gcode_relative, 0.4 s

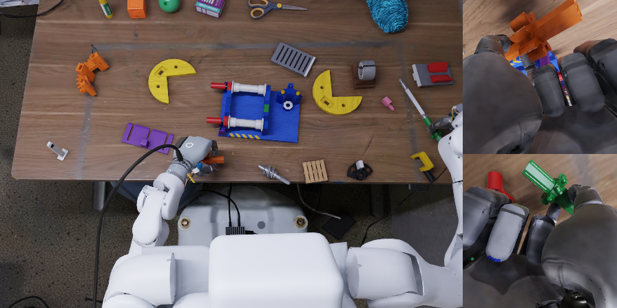R 420 -564 67, -18 30 -94, -31 88 35, 17, tips -54 -155 227, -53 -179 227, -25 -142 130, -7 -150 124, 12 -154 121. L 337 93 75, 1 -26 -97, 100 6 -1, 17, tips -51 152 225, -52 178 226, -20 146 129, -1 148 123, 18 153 118. Camera -14 54 1279, 29 -1 -96, -2 -100 0

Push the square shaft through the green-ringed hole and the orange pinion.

T1 G91 G1 X6.6 Y35.3 Z20.7 A-5.1 B-6.9 C7.0 S0.0
T2 G91 G1 X35.8 Y-26.5 Z33.5 A1.8 B0.6 C-3.9 S0.0
